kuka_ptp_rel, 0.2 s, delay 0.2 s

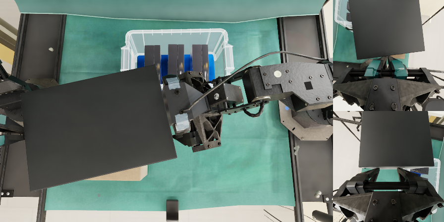R joints 8 -2 2 4 51 -7, -79 5 290, -14 60 -79, 97 23 0, 60. L joints -74 -45 32 31 94 -77, -116 321 301, 2 -53 -85, -99 -11 5, 0. Camera -155 13 768, 20 1 -98, 1 -100 -1

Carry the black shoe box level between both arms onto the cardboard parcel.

R: PTP_REL {A1 -0.07, A2 -0.58, A3 -0.37, A4 -0.34, A5 1.88, A6 0.59}
L: PTP_REL {A1 -1.50, A2 -1.72, A3 -1.14, A4 -2.38, A5 1.03, A6 0.16}
